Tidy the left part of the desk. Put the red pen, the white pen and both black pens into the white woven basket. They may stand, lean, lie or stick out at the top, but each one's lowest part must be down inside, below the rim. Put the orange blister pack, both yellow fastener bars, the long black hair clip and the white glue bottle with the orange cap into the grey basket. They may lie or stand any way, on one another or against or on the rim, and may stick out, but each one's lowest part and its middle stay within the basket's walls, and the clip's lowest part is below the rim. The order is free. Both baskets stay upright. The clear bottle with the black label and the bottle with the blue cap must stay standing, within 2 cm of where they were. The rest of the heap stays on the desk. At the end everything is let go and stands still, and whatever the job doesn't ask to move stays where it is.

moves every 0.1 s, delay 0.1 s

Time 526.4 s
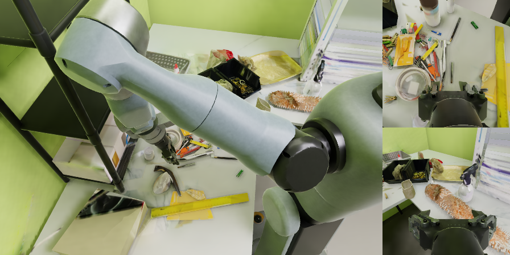C552 R648685426454558568584503554103e692638285 L488703372531595509528500404050e471550326

L498504496500502501500
L498504496
L499503496
L500501498
hold
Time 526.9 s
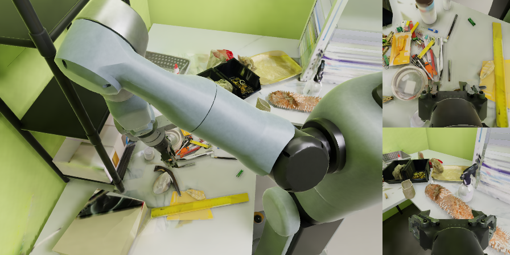C552 R648685426454558568584503554103e692638285 L487704371530595509527500404050e470551327

hold
hold
L503510501500501500469
L506517502500501500469
L505518501499501500477
L503514501500501500493
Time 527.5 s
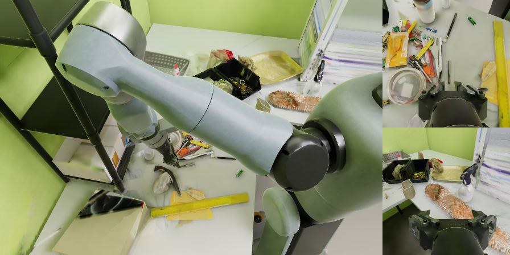C552 R648685426454558568584503554103e692638285 L490709371531595508525500403020e469554328

L501512502
L500507500
L500505501
L500506502
L500507501
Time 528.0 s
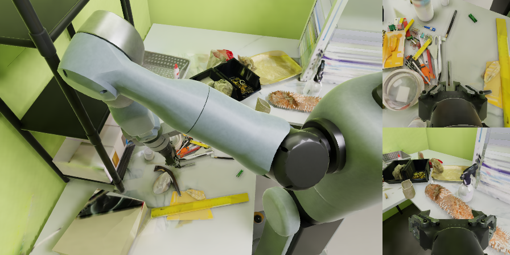C552 R648685426454558568584503554103e692638285 L491713371531595508525500403019e467558330

L500507501
L500507501
L500506501e496507498
L499504501e497505497
hold
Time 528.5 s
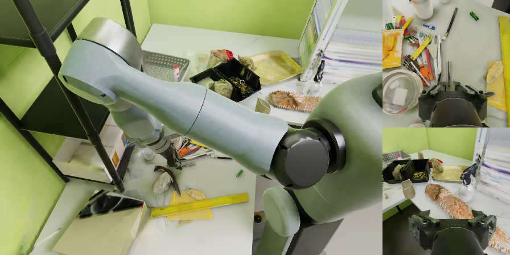C552 R648685426454558568584503554103e692638285 L491716372531595508525500403019e466560331

hold
hold
hold
L499501500500500500480
L499502500500500500480
L498501501500500501488
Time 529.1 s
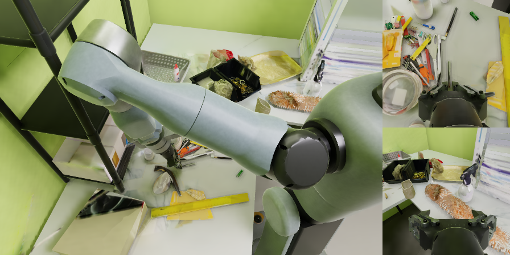C552 R648685426454558568584503554103e692638285 L491716372531595508525500403005e466561330

L499501500500500501495
L499501500500500500495
L499500500500500500495
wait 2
L499495499
L499488499
L501471501
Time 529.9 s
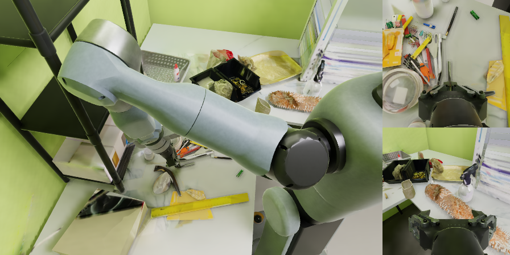C552 R648685426454558568584503554103e692638285 L490715371530595508525500403005e467559329

L503458501
L503471502
L503491501e501496491
L503499498e498503494
L502499500
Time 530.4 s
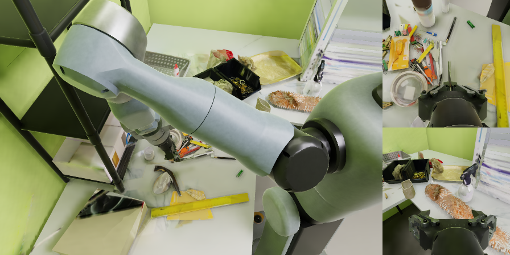C552 R648685426454558568584503554103e692638285 L490704372530595508525500403005e470551325

L502499501
L502499500
L502499500
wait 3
L497494510499499502495
L493489519497499505495
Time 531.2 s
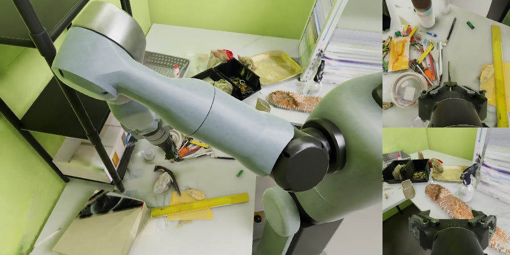C552 R648685426454558568584503554103e692638285 L491703372530595507526499403005e471550326

L489484528497499507495
L488483530497499507495
L487483531497499507495
L491490520499499505495e504497507
L491490520499499505495e503499507
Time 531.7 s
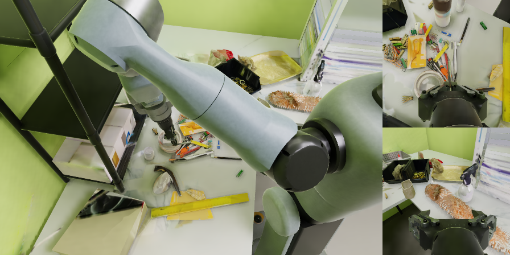C552 R648685426454558568584503554103e692638285 L486695386519598503527498404005e476546334

L490486524497499505495
L488481534497499507495
L490489522498499505495
L492490521498499504495
L490487525497498506495
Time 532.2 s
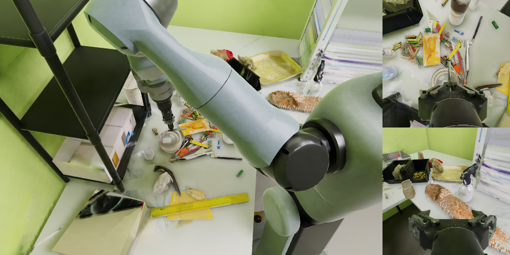C552 R648685426454558568584503554103e692638285 L482689396512599497530494405005e480544342

L488482535498499507495e512499521
L491489522499499504495e505502512
L491490522498499505495
L490487526496499506495
L489483535498499507495
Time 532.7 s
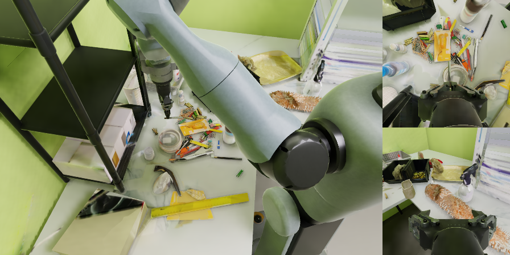C552 R648685426454558568584503554103e692638285 L478682409502600492531492405005e485543351

L490489523499498505495
L491490522498499505495e506505514
L488487526497499506495e509507519
L487483535498499507495
L490489523499498505495
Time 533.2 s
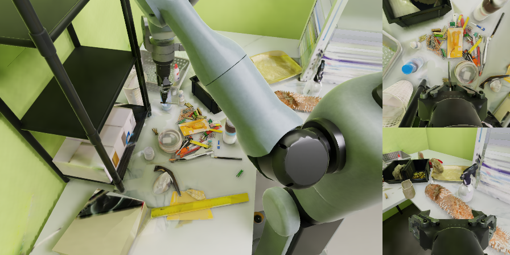C552 R648685426454558568584503554103e692638285 L473675422492599487534491407005e492545361

L490490523499498505495
L487488525497498506495
L485484534498499507495
L489489523500499505495
L487490522500499505495
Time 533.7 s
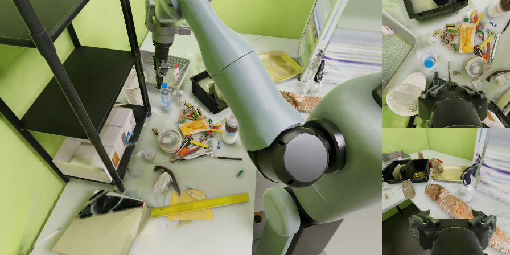C552 R648685426454558568584503554103e692638285 L468669434483597484537491408005e499549372

L483488525498499507495e507518519
L480486533498499508495e509523523
L488491523500498505495
L483492520501499505495
L475492521500499507495
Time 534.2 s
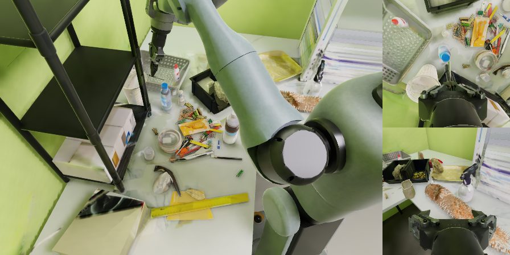C552 R648685426454558568584503554103e692638285 L460664444474595480540491409005e503557380

L471491525500499509495
L482494517500499505495
L478500512502500505495
L468504510503500506495
L464507509502500507495
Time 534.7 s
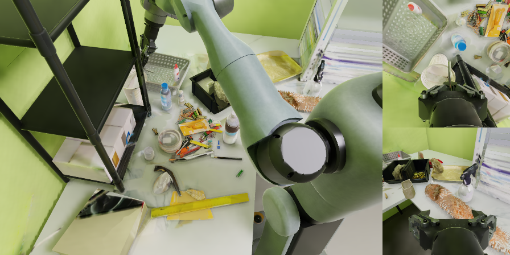C552 R648685426454558568584503554103e692638285 L448663452464591481541497409005e504566386

L476504505501499504495
L482512503502499503495
L478520502503500504495
L474528498501500504495
L485518497e491516499
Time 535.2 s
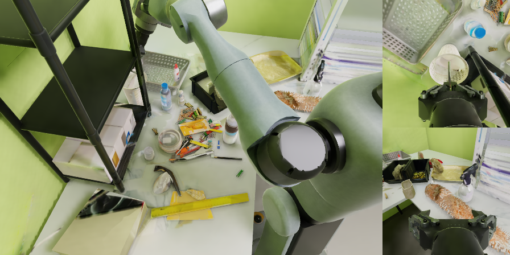C552 R648685426454558568584503554103e692638285 L436671453458589483541502409005e502574387

L491520500e492515499
L495528503
L494536499501500501495
L496525498e496514500
L498518499
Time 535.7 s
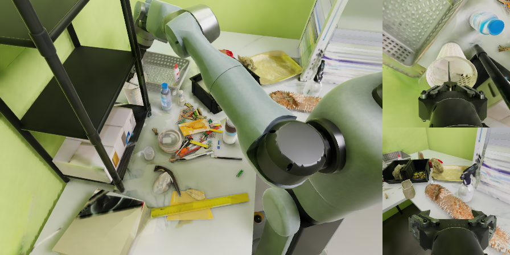C552 R648685426454558568584503554103e692638285 L432684453456588484541504409005e499584388

L499518500
L498519499
L499514500
L499511502
L499509502
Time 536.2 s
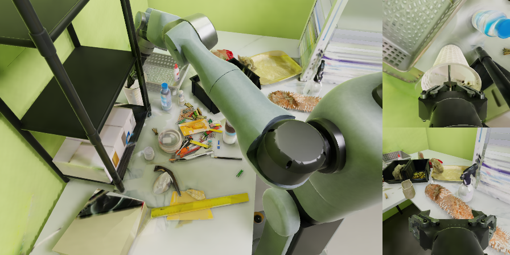C552 R648685426454558568584503554103e692638285 L431691452456588484541504409005e499589388

L500508501
L501506502
L501506502
L501507501
L500507501
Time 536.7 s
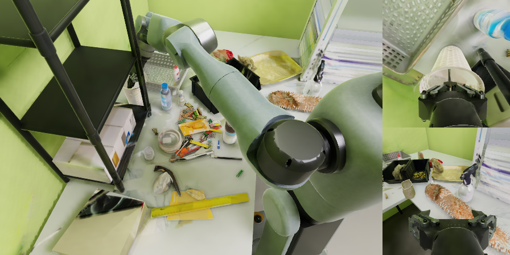C552 R648685426454558568584503554103e692638285 L431695452456588484541504409005e499592389

L500504501
L501501502
L501500502
L501500502
L501500502
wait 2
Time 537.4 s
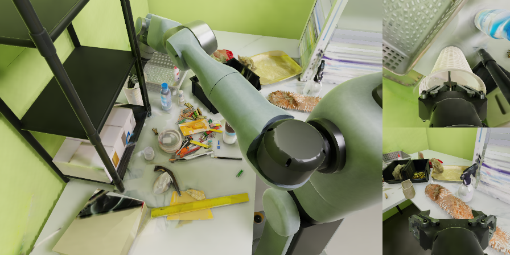C552 R648685426454558568584503554103e692638285 L431695453456588484541504409005e499593389

hold
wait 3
L500500500500500500514
L500499500500500500514
L500499500500500500511
hold
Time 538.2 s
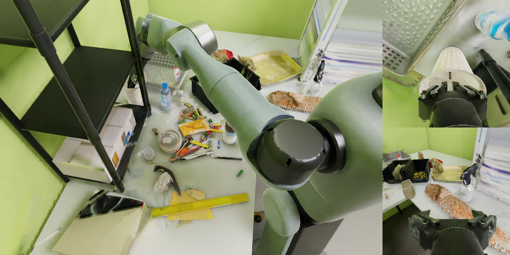C552 R648685426454558568584503554103e692638285 L431695453456588484541504409017e499593389

hold
hold
hold
hold
hold
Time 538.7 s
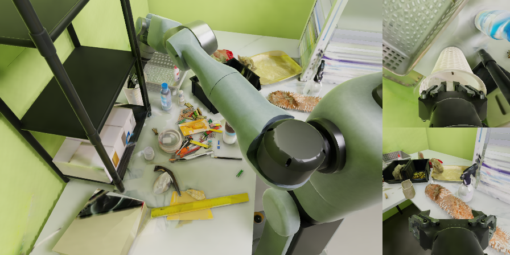C552 R648685426454558568584503554103e692638285 L431695453456588484541504409017e499592389

hold
L502488500
L504475501
L515460502499500498500
L526454501498501496500
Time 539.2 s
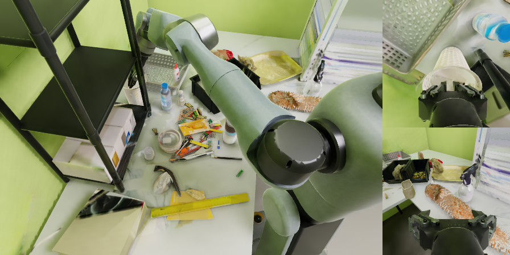C552 R648685426454558568584503554103e692638285 L435686453458589483541503409017e500585388

L532465500498502495500
L533479497498503494500
L534488493498502493500
L524492495498501495500
L522494491499502495500
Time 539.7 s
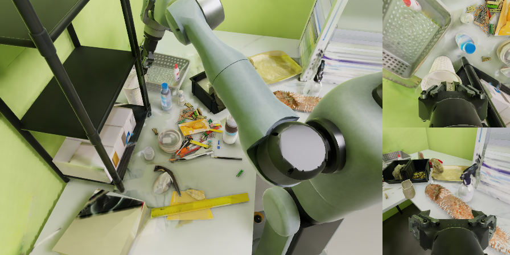C552 R648685426454558568584503554103e692638285 L450673452466592483538497408017e500570385

L528498485499503493500e489477484
L534497482500503492500e487475480
L524499487500502495500
L522503483500503494500
L525506478500504493500
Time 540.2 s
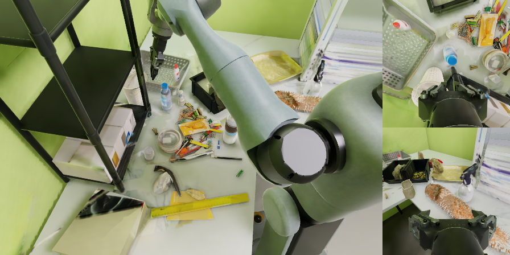C552 R648685426454558568584503554103e692638285 L463673446475596484533493406017e497561378

L527506474500504492500
L522505482500503494500
L519507480500502494500
L522508477501503493500
L525509472501504492500
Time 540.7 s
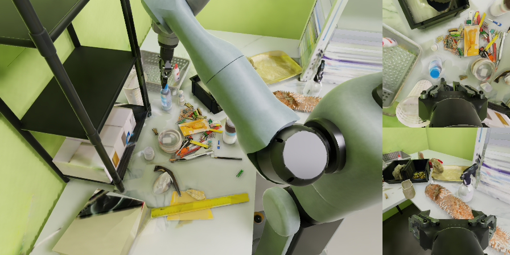C552 R648685426454558568584503554103e692638285 L474676435486598487526491404017e491554369

L520507479501503494500
L519508479501503494500
L522509476502503493500
L525511472501504492500
L518508479500503494500
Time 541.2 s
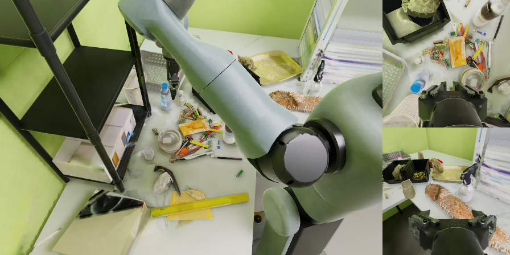C552 R648685426454558568584503554103e692638285 L485680424497600491519491402017e484552358

L516509479501503495500
L519510477502503494500
L524513471501504492500
L517509479501503495500e485507482
L517509480501502495500e485509483
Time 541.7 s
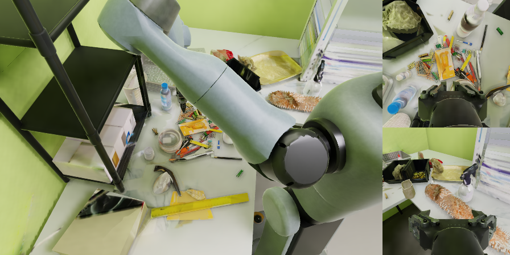C552 R648685426454558568584503554103e692638285 L494685413507599493513492401017e477552349

L522511478502503493500
L525514473501504492500
L518510480500503495500
L517510482501503495500
L521512480502503494500
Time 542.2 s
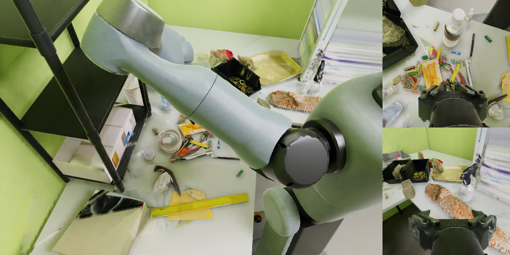C552 R648685426454558568584503554103e692638285 L504690404517598496507494400017e471556342

L525515474501503493500
L518511481501503495500
L517513482501503494500e490514489
L521516480501503493500
L524518476501503493500
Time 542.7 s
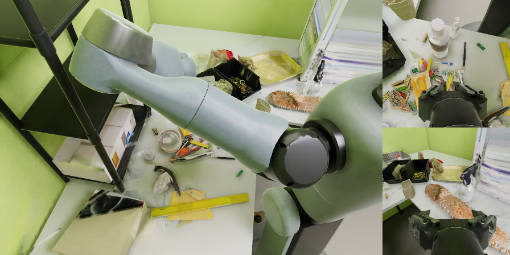C552 R648685426454558568584503554103e692638285 L515696394528596497502497400017e467561336

L517513482501503495500
L513512484500502495500
L511512487501502495500
L510512487500502496500
L509509490500502497500
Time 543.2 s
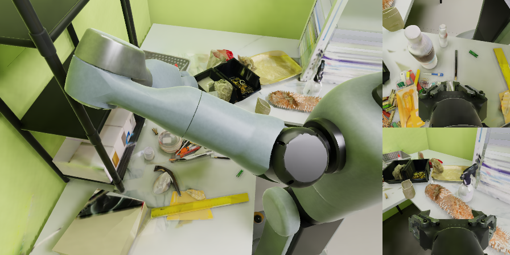C552 R648685426454558568584503554103e692638285 L522702387537593498497499400017e464567333

L507507492
L506506493500501498500
L504506494
L503505495500500499500
L503505495500500499500e497507495
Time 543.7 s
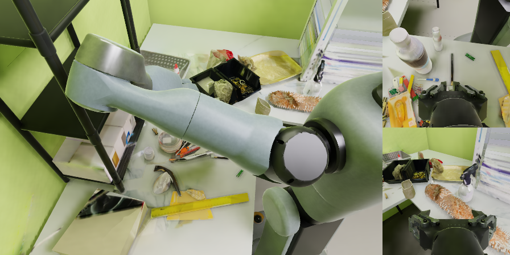C552 R648685426454558568584503554103e692638285 L525705385539592498495500400017e463569333

L503505494500501498500e497507495
L503504495
L501503498
L500502498
hold
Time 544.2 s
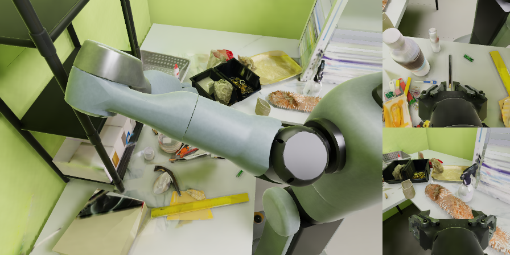C552 R648685426454558568584503554103e692638285 L527706383541591497494500400017e463571334

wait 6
L504508500
L507515499
L507516498
L505512499
L503509500
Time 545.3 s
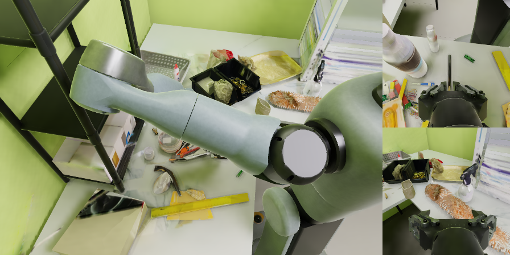C552 R648685426454558568584503554103e692638285 L529712382541591497494500400017e463574337

L503507501
L502506501
L502506501
L502506501
L502506501
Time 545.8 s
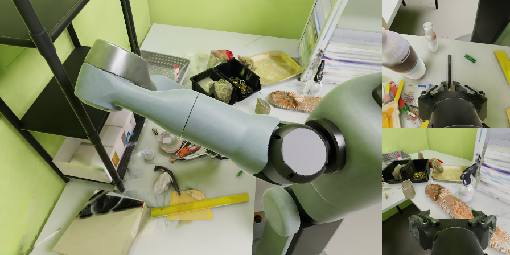C552 R648685426454558568584503554103e692638285 L531715382541591497494500400017e463575340

L502506501
L501503501
L499503500
L499503499
L499503499
L498503499
L498503499
L499503499
L499503499
L498503499
L498503499
L498503499
L498503499
L498503499
L498503499
L498503499500500500482
